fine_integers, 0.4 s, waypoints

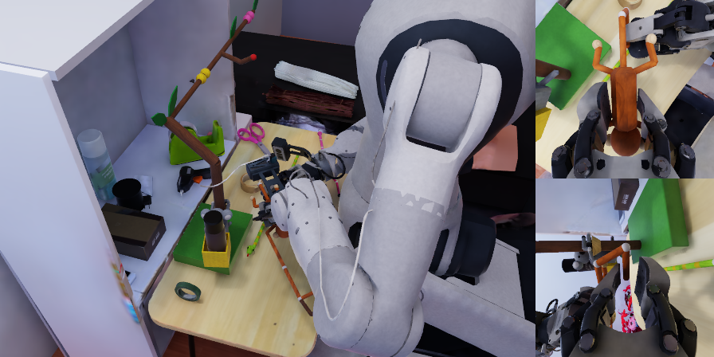R 318 -7 93, 76 59 -27, -12 -28 -95, 18. L 272 65 124, 38 -55 -74, -77 -63 7, 33. Camera 53 802 957, 22 -69 -69, -95 -30 0
31799,-695,9294,-17696,7070,-7267,1819,27233,6548,12393,23897,-10951,8745,3263

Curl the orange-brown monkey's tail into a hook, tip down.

30955,-1253,9602,-17707,7114,-7339,2034,27127,6674,12265,23916,-10947,8730,0
